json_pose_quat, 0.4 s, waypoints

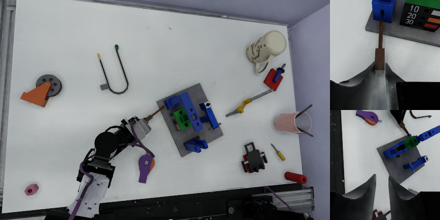R 87 -162 260, 34 82 -46, 88 -10 46, 18. L 337 111 32, 58 -77 -26, -79 -61 4, 14. Camera 297 199 700, 12 -23 -97, -2 -97 23
{"right": {"position": [0.087, -0.162, 0.260], "rotation": [0.161, -0.554, -0.650, -0.495], "gripper": 0.018}, "left": {"position": [0.337, 0.111, 0.032], "rotation": [0.283, 0.717, -0.340, 0.539], "gripper": 0.014}}

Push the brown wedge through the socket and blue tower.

{"right": {"rotation": [0.162, -0.554, -0.650, -0.494], "gripper": 0.019}, "left": {"position": [0.342, 0.112, 0.036], "rotation": [0.274, 0.711, -0.337, 0.553], "gripper": 0.000}}
